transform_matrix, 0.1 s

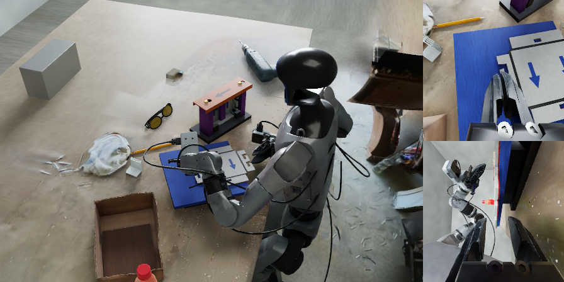R 147 -74 62, 46 89 0, 0 0 -100, 29. L 304 70 102, 32 -63 -71, -89 -46 2, 0. Camera -112 938 1047, 28 -70 -66, -93 -38 0
right matrix: 0.885 0.000 0.465 0.147 -0.465 0.002 0.885 -0.074 -0.001 -1.000 0.002 0.062; gripper: 0.029
left matrix: 0.336 -0.887 0.316 0.304 -0.623 -0.461 -0.632 0.070 0.707 0.015 -0.707 0.102; gripper: 0.000

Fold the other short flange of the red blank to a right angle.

right matrix: 0.892 0.000 0.451 0.153 -0.451 0.002 0.892 -0.065 -0.001 -1.000 0.001 0.063; gripper: 0.024
left matrix: 0.345 -0.884 0.315 0.304 -0.620 -0.467 -0.631 0.072 0.705 0.022 -0.709 0.100
